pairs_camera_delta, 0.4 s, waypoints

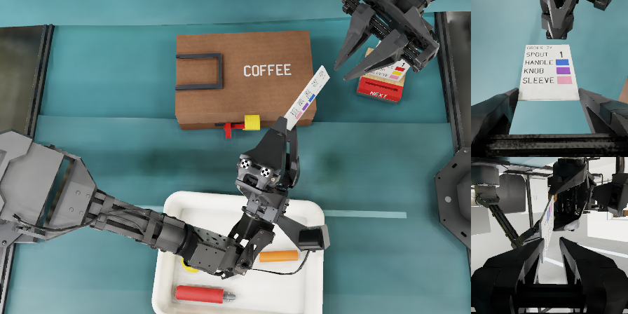R 164 -132 604, -71 69 17, 63 72 -30, 16. L 78 -41 613, 38 -92 -7, 35 7 93, 63. Camera 792, -2 -30 -95

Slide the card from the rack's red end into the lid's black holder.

R: position x=+7 y=+2 z=-3 rotation rx=-0.6 ry=-0.1 rz=-2.2 grip=+1 | L: position x=-86 y=-87 z=+21 rotation rx=-12.1 ry=-20.1 rz=-19.3 grip=-41
